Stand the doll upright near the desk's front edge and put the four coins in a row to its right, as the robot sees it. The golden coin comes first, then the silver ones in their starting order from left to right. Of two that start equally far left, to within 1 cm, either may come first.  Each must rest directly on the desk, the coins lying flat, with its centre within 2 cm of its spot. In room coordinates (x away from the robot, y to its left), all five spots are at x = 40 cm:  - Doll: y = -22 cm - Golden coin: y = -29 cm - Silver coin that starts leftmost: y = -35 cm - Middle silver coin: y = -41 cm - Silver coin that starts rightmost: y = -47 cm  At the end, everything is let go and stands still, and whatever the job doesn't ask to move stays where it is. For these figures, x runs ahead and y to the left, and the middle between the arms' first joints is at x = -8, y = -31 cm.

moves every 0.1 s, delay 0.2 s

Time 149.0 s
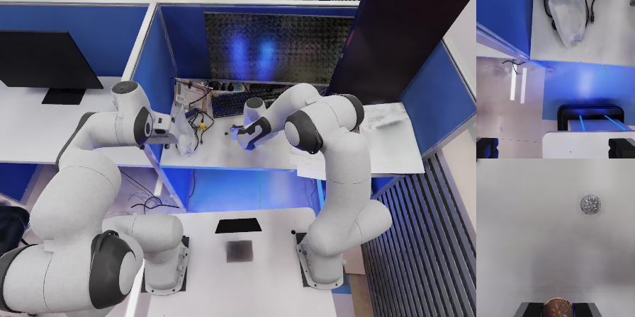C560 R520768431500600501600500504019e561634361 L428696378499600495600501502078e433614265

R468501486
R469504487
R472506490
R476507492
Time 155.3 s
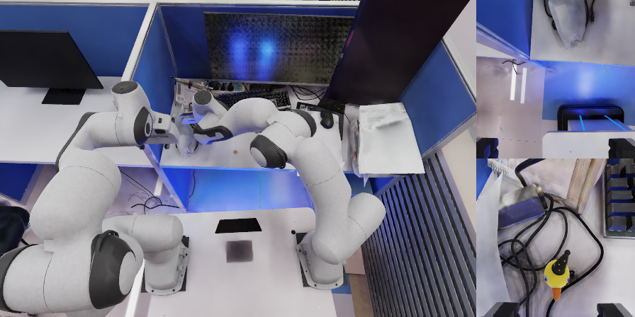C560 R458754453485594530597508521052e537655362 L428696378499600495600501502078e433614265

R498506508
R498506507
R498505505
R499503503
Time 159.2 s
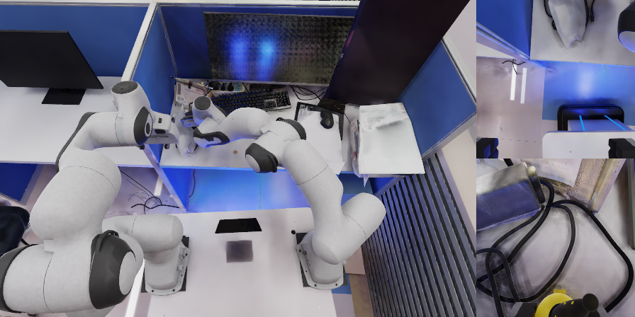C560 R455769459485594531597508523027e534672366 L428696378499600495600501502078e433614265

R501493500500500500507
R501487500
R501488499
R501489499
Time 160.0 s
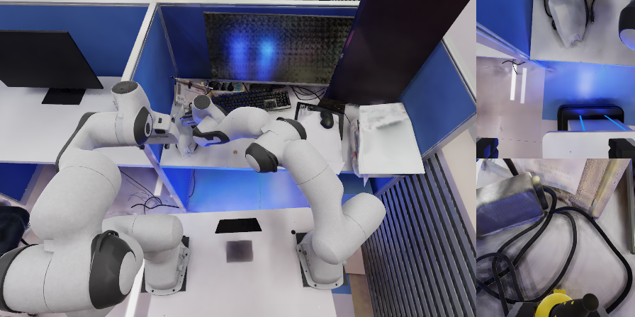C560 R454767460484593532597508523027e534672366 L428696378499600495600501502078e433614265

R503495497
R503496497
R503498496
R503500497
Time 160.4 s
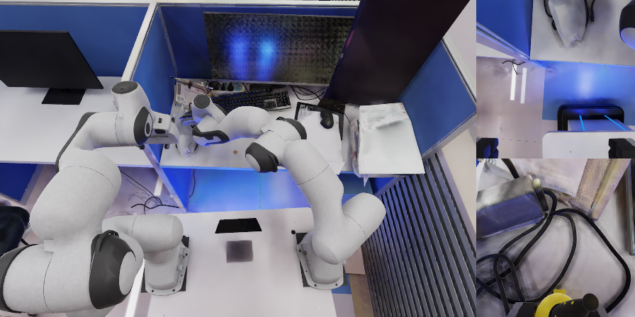C560 R455766460484593532597508523027e534671366 L428696378499600495600501502078e433614265

R502501497
hold
hold
hold
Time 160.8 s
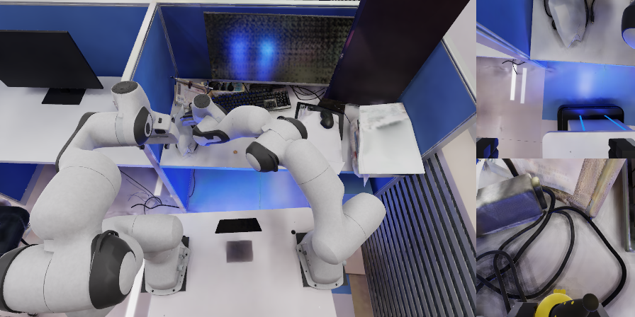C560 R455766459485594531597508523027e535670366 L428696378499600495600501502078e433614265

hold
R499500502
R499500502
hold
R499500501
R498500501
R498500501
R504492493501502501500
R510485485501504501500
R519486472500506500500
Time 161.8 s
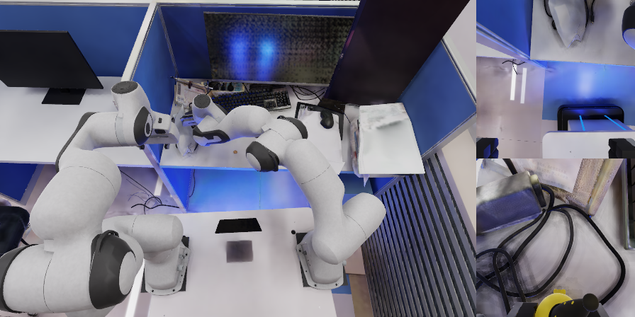C560 R455766459485594531597508523027e535669366 L428696378499600495600501502078e433614265

R527489461500507500500
R529493459500507499500
R532495455501507498500
R534496453501507498500
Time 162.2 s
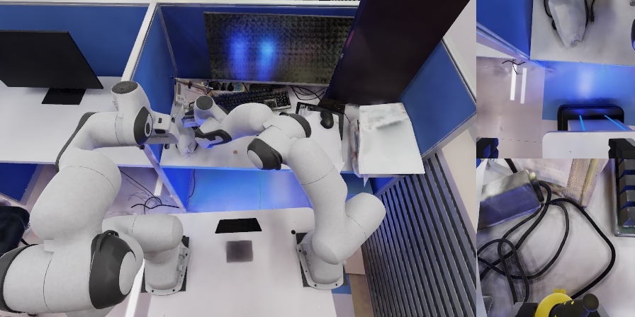C560 R458764454484594531597510521027e536661364 L428696378499600495600501502078e433614265

R534496455501507498500
R534495453501507498500
R535494453501507498500
R533494455502506498500
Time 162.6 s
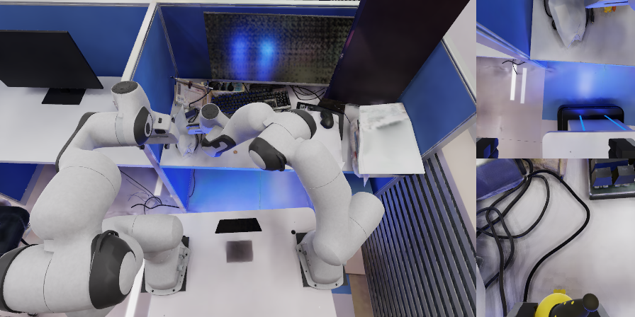C560 R466764442485594531598510516027e536651358 L428696378499600495600501502078e433614265

R532494457502506498500
R529494461502506498500
R526494467502506499500
R521498473502506499500
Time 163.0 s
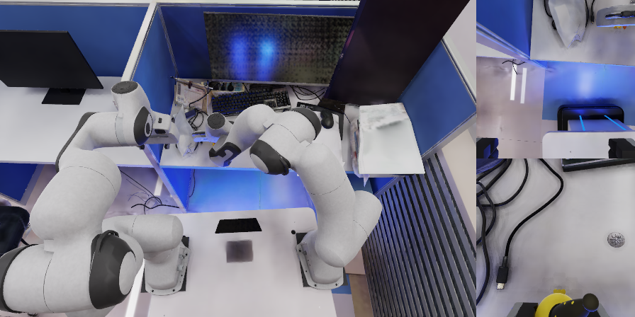C560 R473764432487594532599509512027e536643353 L428696378499600495600501502078e433614265

R517502480502506499500
R513504485502506499500
R509503490502505500500
R505504495502503500500
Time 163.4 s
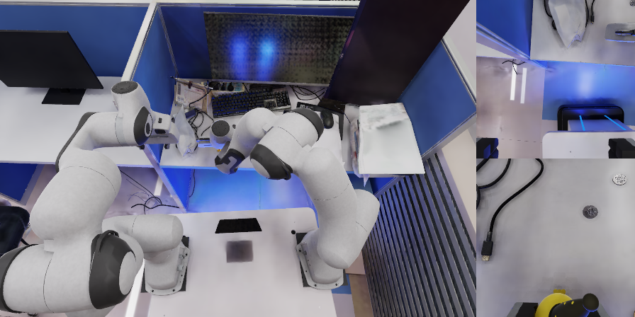C560 R480765423490594532599508506027e536639347 L428696378499600495600501502078e433614265

R503504499
R502503501
R501505502
R501508502
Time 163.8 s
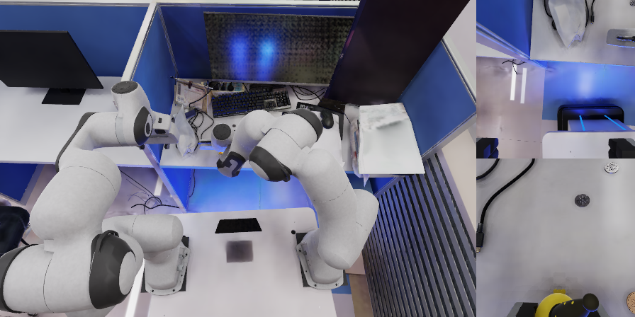C560 R481766421491594532600508504027e535638346 L428696378499600495600501502078e433614265

R500510502
R500511503
R499510504
R499508504
R499506505503501500500
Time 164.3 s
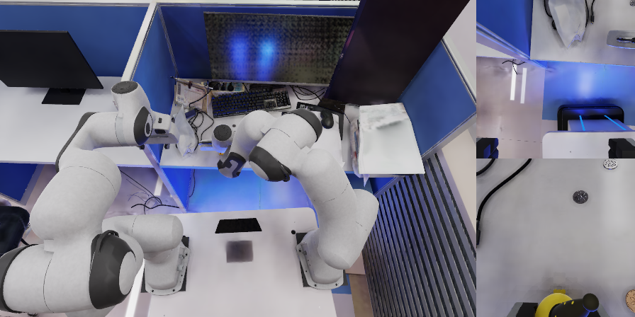C560 R482767420491594532600509504027e535639346 L428696378499600495600501502078e433614265

R498505505503501500500
R499505505503501500500
R498505504
R498504503
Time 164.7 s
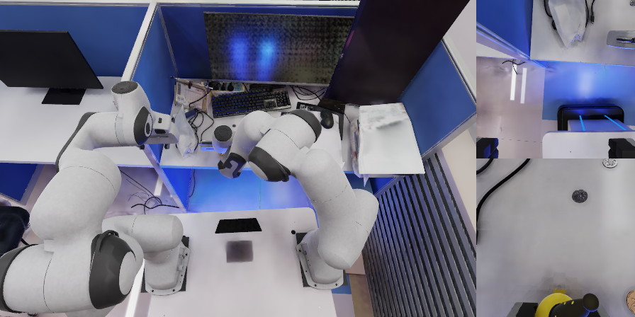C560 R482768420490594532600509504027e534639346 L428696378499600495600501502078e433614265

R497503503
R497501503
R498500503
R499499502
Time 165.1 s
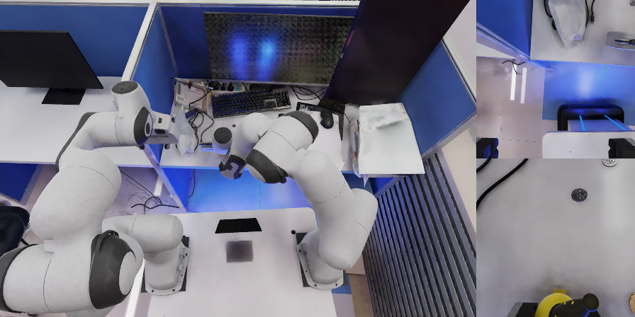C560 R482769421491594534600509503027e533641346 L428696378499600495600501502078e433614265

hold
hold
hold
hold
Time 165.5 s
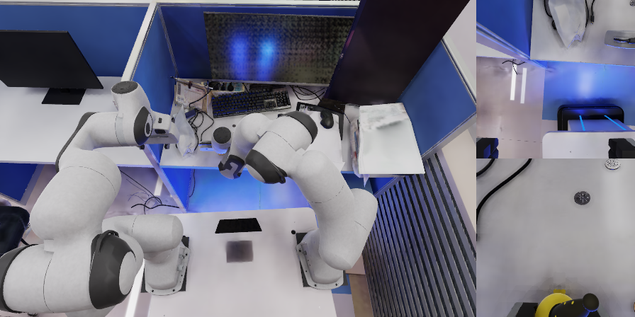C560 R481769421491593535600509503027e533641346 L428696378499600495600501502078e433614265

R501500499499500499520
R501499499499500499520
R502494497499500499514
R502489495
R503477491
R504465486
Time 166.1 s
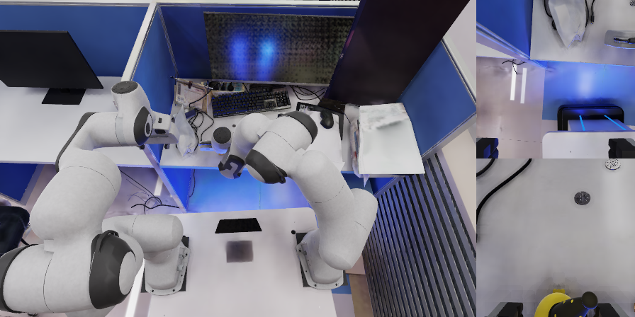C560 R481769421491593535600509503047e533641346 L428696378499600495600501502078e433614265

R507457495496500498500
R511454503492500497500
R514458517489500497495
R515464529488499498495
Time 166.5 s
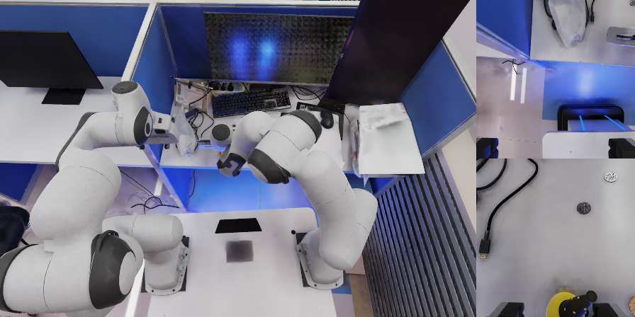C560 R480764422490593535600509503046e534638344 L428696378499600495600501502078e433614265

R512473532489499499494
R509492533490498499500
R505510531490498499500
R501524532490498499500
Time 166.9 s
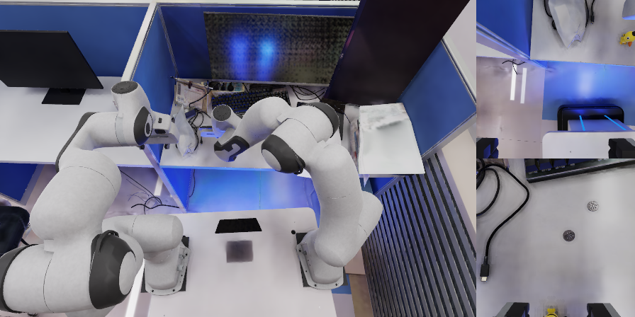C560 R484753430494596528600506501039e544633348 L428696378499600495600501502078e433614265

R498526525491498500500
R497530528490498500500
R497531529490498500500
R496527528490498501500
